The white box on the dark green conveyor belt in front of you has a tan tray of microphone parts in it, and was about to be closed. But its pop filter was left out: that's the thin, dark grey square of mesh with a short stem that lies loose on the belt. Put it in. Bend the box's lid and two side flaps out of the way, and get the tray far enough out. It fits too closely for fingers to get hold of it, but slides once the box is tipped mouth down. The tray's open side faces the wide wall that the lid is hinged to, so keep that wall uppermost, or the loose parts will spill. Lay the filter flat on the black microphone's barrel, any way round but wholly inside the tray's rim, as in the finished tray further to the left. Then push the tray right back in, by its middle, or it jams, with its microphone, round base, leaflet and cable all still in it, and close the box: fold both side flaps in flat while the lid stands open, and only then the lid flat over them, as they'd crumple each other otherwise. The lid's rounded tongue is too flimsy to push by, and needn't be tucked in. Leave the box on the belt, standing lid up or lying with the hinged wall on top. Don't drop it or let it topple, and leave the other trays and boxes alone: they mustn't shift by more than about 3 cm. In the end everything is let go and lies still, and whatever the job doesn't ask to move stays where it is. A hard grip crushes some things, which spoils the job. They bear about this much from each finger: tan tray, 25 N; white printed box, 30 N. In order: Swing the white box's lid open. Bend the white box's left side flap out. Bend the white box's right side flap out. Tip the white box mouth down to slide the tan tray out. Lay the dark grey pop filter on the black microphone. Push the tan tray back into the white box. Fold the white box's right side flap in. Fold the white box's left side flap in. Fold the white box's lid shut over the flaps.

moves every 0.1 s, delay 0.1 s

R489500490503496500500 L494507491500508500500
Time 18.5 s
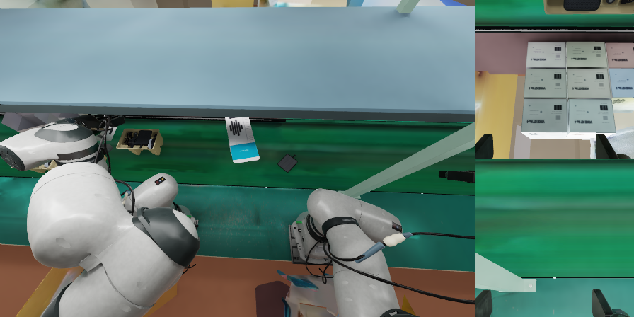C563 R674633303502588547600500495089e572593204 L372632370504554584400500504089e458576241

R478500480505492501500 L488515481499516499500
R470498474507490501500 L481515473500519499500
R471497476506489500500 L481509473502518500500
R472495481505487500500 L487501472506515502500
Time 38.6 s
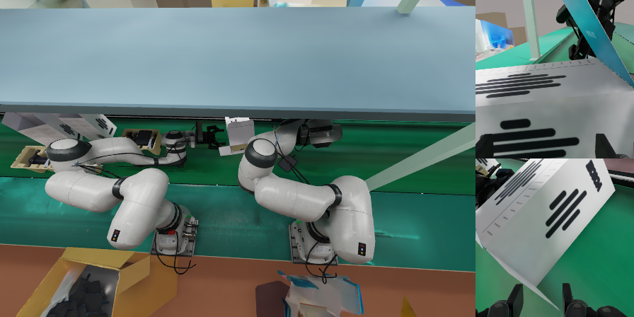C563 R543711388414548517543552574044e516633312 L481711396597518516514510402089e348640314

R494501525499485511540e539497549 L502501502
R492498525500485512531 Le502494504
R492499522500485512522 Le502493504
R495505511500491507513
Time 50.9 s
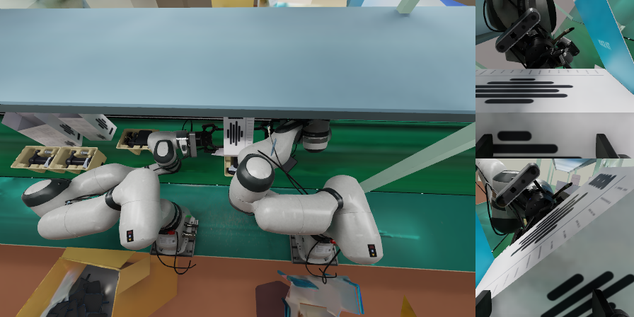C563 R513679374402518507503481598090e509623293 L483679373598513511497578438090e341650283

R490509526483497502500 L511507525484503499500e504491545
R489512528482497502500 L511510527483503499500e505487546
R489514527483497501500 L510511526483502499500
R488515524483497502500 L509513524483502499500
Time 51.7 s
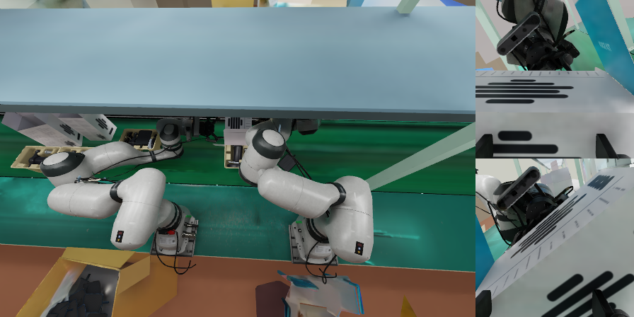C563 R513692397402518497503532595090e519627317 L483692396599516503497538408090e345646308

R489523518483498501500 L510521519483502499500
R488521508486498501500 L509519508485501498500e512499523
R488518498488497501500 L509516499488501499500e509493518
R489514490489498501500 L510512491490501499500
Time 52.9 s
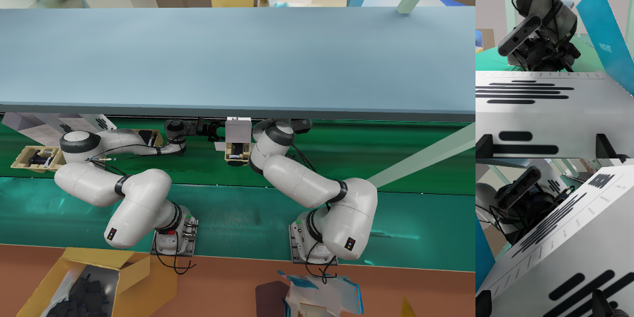C563 R513710403402515491503565576090e529636330 L483709402599515497497500400090e352640323

R517507494508496503500 L483492495
R521507482503496499500 L473485493506502500460
R519505473498498494500 L468481492512501500460e486480475
R505499464496498490500e481481481 L480480488516501500460e487484475
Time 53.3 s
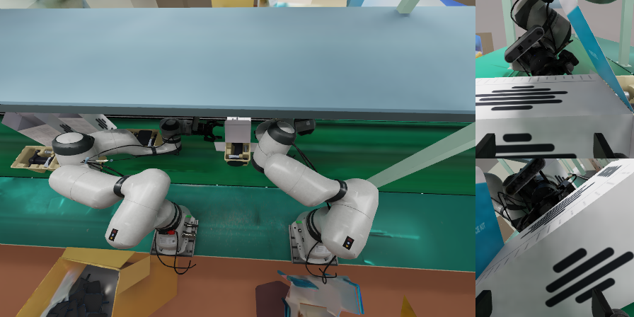C563 R521712397402516487500562578089e529636329 L474704401599515497495510401076e350636318

R498499462494499489500e477477475 L488482488517501501460
R501499463492500489500 L492482488518501502460
R505499465492501489500 L489483486518501502460
R507500471492506489500 L490484478516501502460
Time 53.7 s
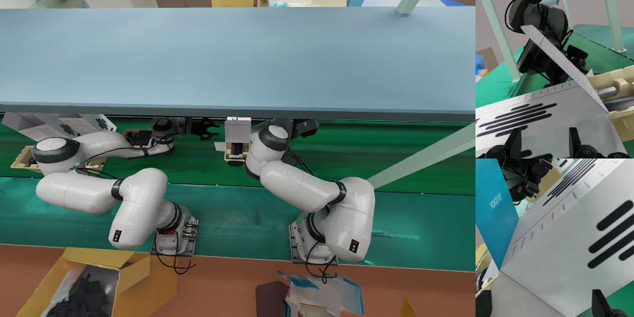C563 R521712382406530484510569571089e521630320 L470696396599517499493536407037e345631308

R508499477491511488500 L492486473514501502463
R511497485492514489500 L497491467508500503474
R511497489492514490500 L498495466503500504483
R511499493493515491460 L500498465502500504493
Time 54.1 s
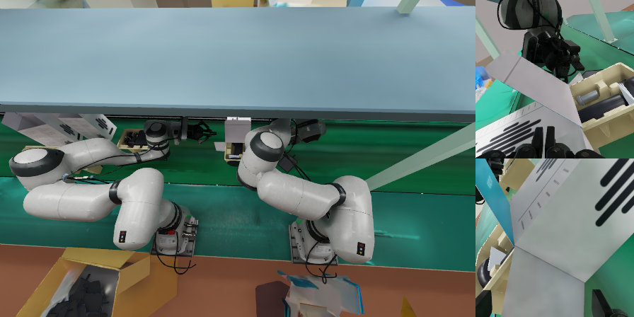C563 R526712376410544496534574558089e515624308 L468692384598521501491547412000e342626296

R511499494493516491460 L500497466502500504500
R510499494493516490460 L500498466502500504500
R509499493493515490460 L499497465501500504500
R510499493493515491470 L499497466501500504500e500488468
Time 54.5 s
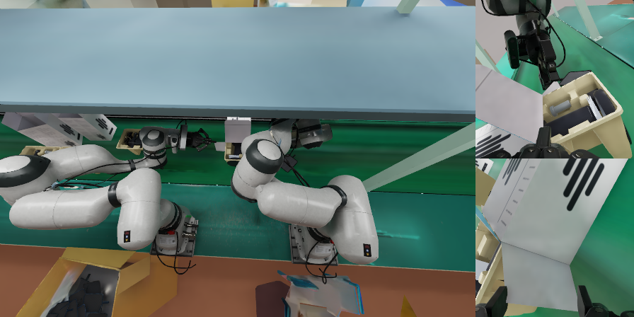C563 R531711375418556511555573540057e511617296 L468691370597526501487549414000e342620285

R513502493493515490479 L500497466502500504500e502489466
R514505493493515489489 L500498480
R513505492493515489500 L499499493
R513503491492515490500 L500500502
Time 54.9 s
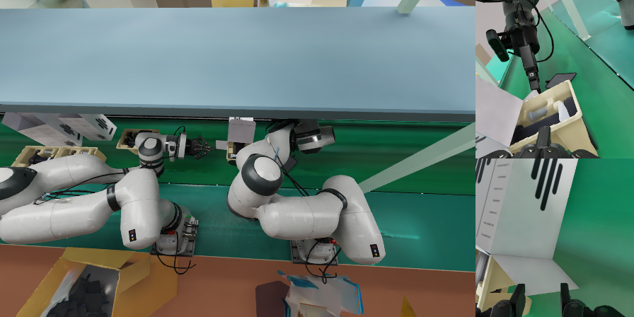C563 R536710374430568522572567519036e509613281 L468690362596529502486550414000e342616276

R516503492492515490500
R517503493492514490500
R517502493492514490500
R520503492490514489500
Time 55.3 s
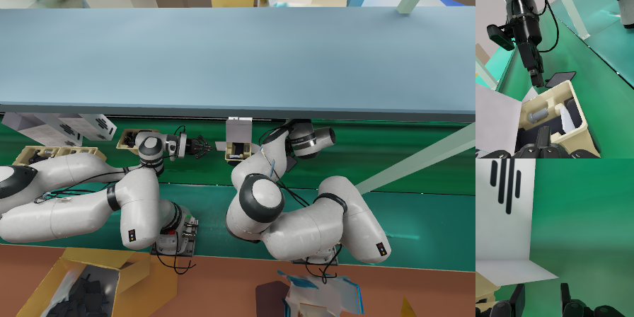C563 R543711372446579528582557495036e508613268 L468690362596530501486550414000e342616277

R522504492490513489500
R525505494489512489500
R528507494489512490500
R529507495489512489500
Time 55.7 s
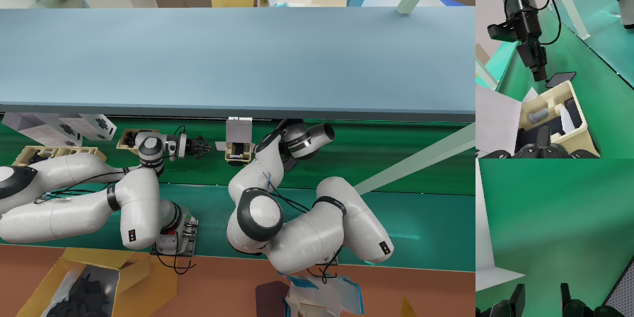C563 R553712370464590525586542471036e507616262 L468690362596530501486550414000e342616277

R529506495489512489500
R528506494488512489500
R528506494488513490500
R527505495490511490500
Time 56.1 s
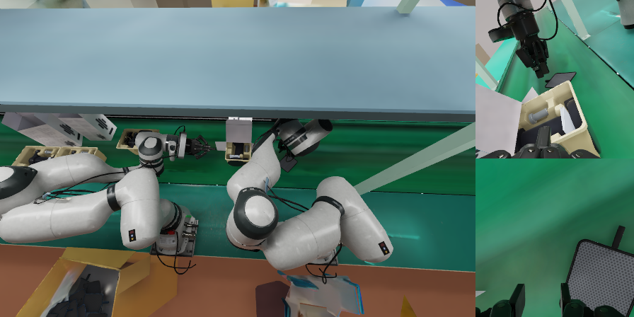C563 R564714368482597515583523449036e506620264 L468690362596529501486550414000e342616277

R522505496491509492500
R517505495493507493500
R510504496495504496500
R509503496496503497500
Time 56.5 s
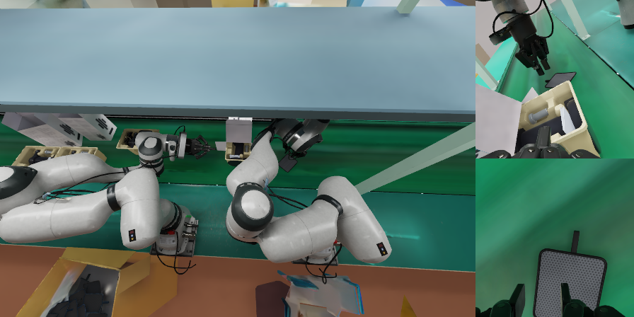C563 R571715367492599508578511439036e505623268 L468690362596529501486550414000e342616277

R509503496496503497500
R511503497496503496500
R510503497496503496500
R508503496495503497500e500497507
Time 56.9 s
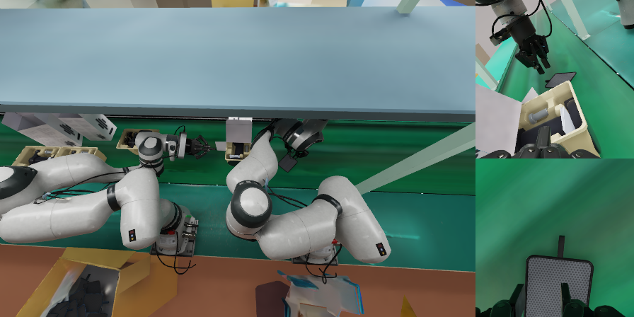C563 R574716367497600504575506434036e505624271 L468690362596529501486550414000e342616277

R508503496496503497500e501496508
R508503497496503497500
R506503497497502498500
R502502497
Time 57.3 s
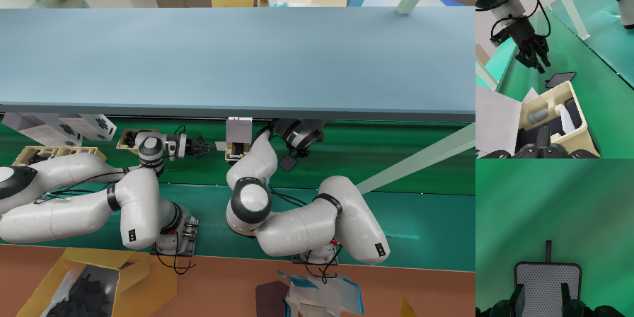C563 R577716366500600501572500431036e505624273 L468690362596529501486550414000e342616277

R501501498
R501501497
R501501497
R501501497
R501501498
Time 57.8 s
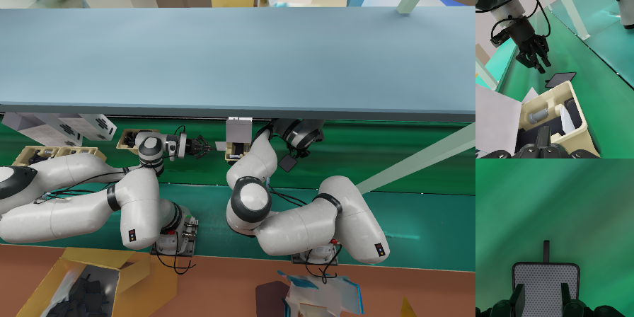C563 R577716366500600500572500431036e505624273 L468690362596529501486550414000e342616277

hold
hold
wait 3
R505509506
R509517510
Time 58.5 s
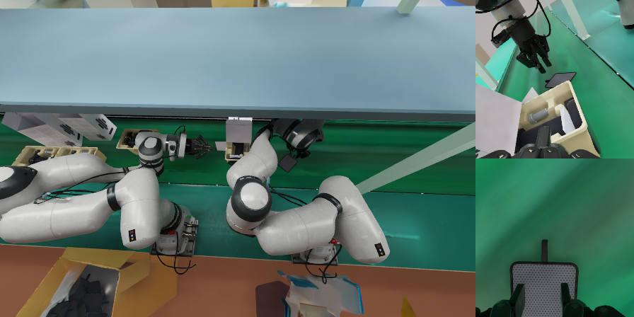C563 R577717366500600499572499431036e505624275 L468690362596529501486550414000e342616277

R509518512501501500500
R507513510
R502510506
R502511505e501501508
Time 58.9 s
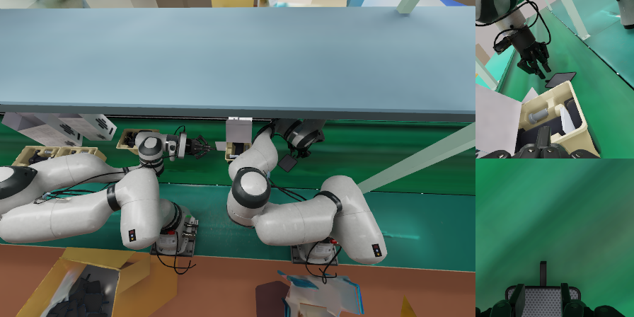C563 R580723369500600500572500431036e506626281 L468690362596529501486550414000e342616277

R504510505500501500500e501500511
R503508505
R502506504
R500507503
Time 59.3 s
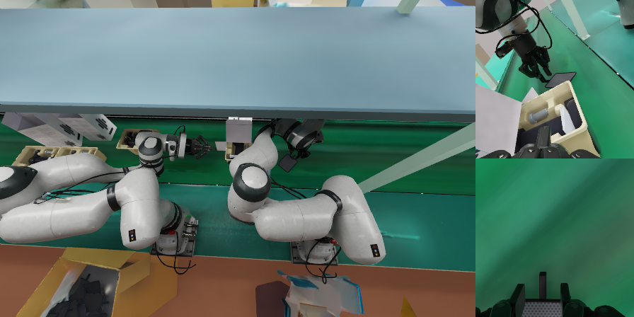C563 R582727371500600499571500430036e506626284 L468690362596529501486550414000e342616277

R500508502
R500507501
R501504501500500500464
R500502501500500500464
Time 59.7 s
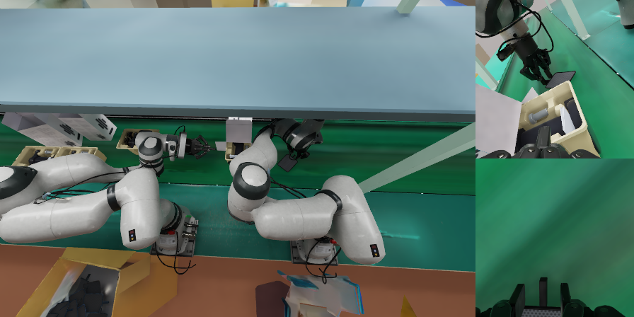C563 R582729371500600500571500430035e506627285 L468690362596529501486550414000e342616277

R500501501500500500467
R501501501500501500477
R501501501500501500487
R500500501500500500494
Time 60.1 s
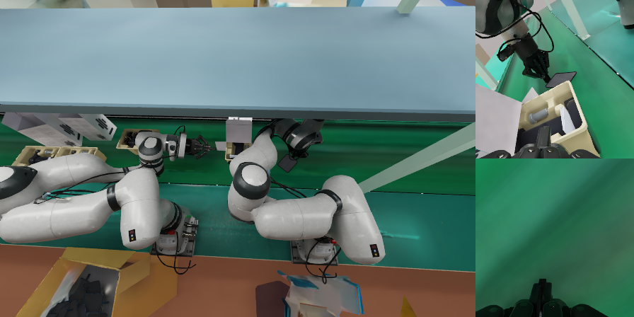C563 R582729371500600499571499430007e506627285 L468690362596529501486550414000e342616277

R500500501500500500494
R499500501501500500494
hold
hold
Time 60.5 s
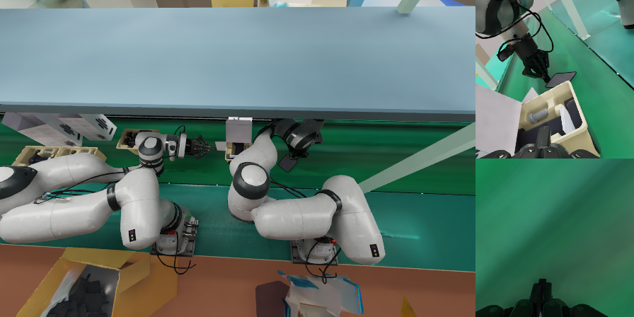C563 R582729371500600500571500430007e506627285 L468690362596529501486550414000e342616277

hold
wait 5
R494477499499504500494
R488454498498509499494
R476439498498512500494
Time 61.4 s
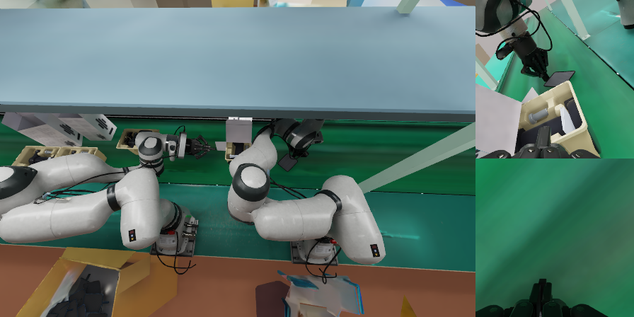C563 R580721372501600499566498425007e506625281 L468690362596529501486550414000e342616277

R473444495497513500494
R474461494497515499494
R473471495497516499494e499500481
R470482495497516499494
